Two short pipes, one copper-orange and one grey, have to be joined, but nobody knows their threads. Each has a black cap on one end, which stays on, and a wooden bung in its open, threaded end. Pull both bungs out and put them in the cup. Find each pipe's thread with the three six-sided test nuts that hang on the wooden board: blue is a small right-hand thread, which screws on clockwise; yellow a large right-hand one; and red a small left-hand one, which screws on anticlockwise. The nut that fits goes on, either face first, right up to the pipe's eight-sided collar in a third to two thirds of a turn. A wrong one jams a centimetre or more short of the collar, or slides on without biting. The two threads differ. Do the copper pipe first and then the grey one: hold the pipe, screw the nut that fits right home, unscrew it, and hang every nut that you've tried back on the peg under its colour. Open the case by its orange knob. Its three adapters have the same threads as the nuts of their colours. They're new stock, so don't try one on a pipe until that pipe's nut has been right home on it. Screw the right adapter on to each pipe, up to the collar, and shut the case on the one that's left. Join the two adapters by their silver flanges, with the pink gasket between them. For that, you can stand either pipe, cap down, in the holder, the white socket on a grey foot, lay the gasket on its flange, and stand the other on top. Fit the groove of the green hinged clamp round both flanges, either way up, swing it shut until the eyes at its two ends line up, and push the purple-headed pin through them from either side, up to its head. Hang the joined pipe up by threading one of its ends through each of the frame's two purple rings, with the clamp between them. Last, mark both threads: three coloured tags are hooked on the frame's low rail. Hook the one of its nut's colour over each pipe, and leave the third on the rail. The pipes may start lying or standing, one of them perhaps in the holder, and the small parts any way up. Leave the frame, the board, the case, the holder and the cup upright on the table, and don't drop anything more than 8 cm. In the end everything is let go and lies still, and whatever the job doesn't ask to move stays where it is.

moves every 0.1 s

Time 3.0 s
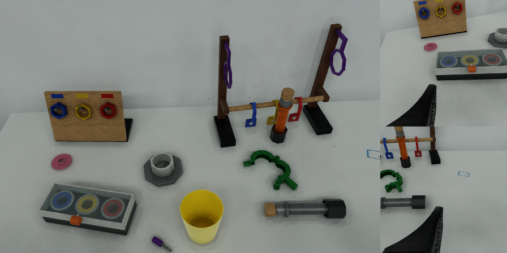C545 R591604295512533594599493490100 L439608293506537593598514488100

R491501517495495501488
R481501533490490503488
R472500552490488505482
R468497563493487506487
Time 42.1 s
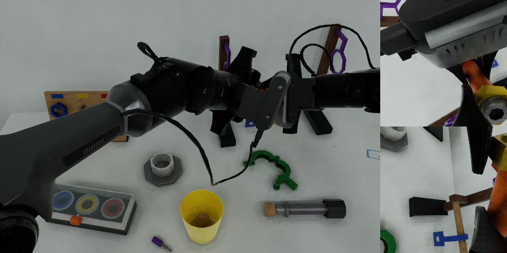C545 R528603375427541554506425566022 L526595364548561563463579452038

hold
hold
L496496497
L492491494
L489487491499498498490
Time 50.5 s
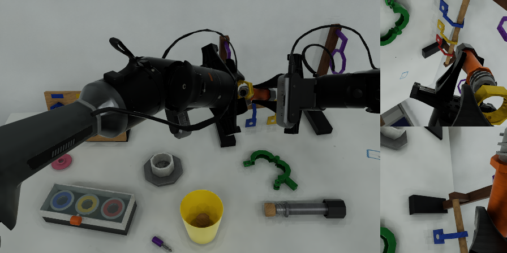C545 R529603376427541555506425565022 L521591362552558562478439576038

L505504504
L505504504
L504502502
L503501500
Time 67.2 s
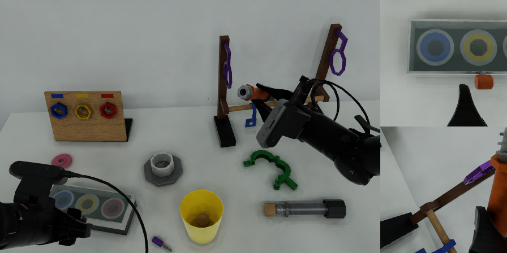C545 R530601377442500581548419535022 L444629320510587548598499481042

L502514511
L502509507500500501489
L502505504500500501489
L502503503500500500495
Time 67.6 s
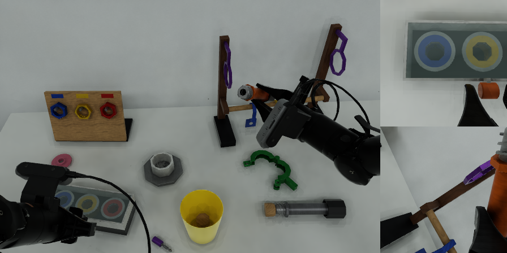C545 R530601377442500581548419535022 L444631321510587548598499482032

L501502503
L501502503
L500502502
L500501502501500501493
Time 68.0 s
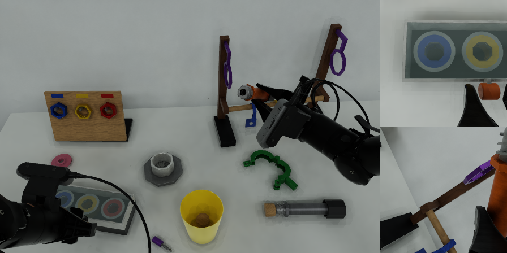C545 R530601377442500581548419535022 L444632322510587548598499481031

L501500502501500501493
hold
hold
hold
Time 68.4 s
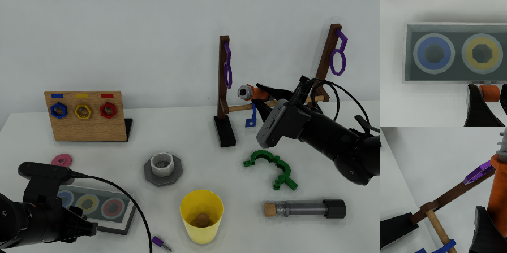C545 R530601377442500581548419535022 L444632322509587549598500481026

hold
L500500500500500500474
L500500500500500500474
L500500500500500500484
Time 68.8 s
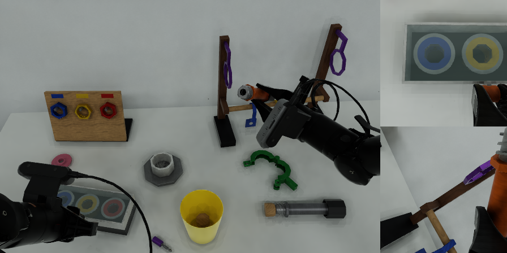C545 R530601377442500581548419535022 L444632322509587549598500481016

L500500500500500500485
L500500500500500500485
hold
L501494503498500500490
L501488506495500500490
L502482510493500501490
L503479513493500501490
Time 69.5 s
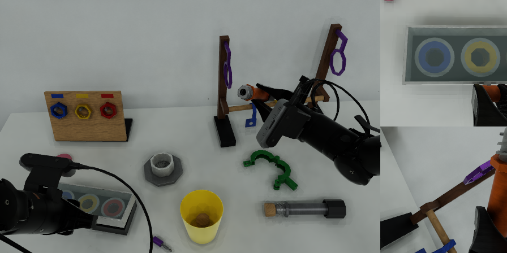C545 R530601377442500581548419535022 L445629324509590544598500481016

L503479516493499501490
L503480518493499501490
L504481520493499501490
L504483522493499501490
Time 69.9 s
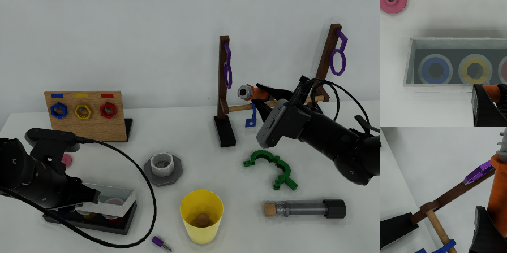C545 R530601377442500581548419535022 L446623329507593535598500481016

L504487523493499501490
L504490522493499501490
L503494520492499501490
L503496519491499501490
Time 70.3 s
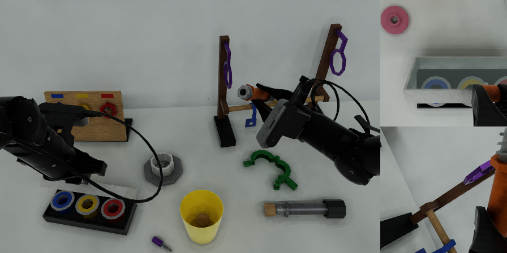C545 R530601377442500581548419535022 L447619338506595529598500481016

L503499519491499501490
L503500519491499502490
L503502518491499502490
L503504518492499501490
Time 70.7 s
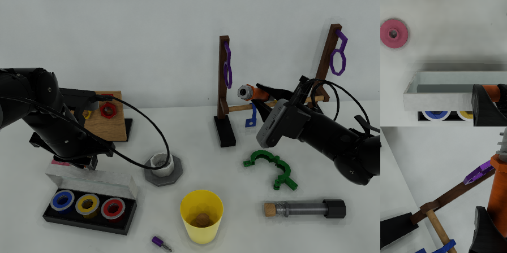C545 R530601377442500581548419535022 L449619345504598521598500481016

L502506517492499501490
L502508517492499501490
L501507513493499501490
L501505509494499501490
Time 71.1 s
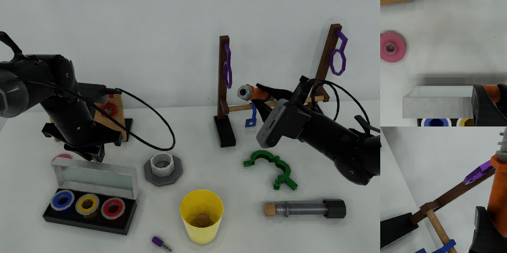C545 R530601377442500581548419535022 L450622352503599515598500481016

L499502503496499500490
hold
L498498498499499500521
L499497498499500500521
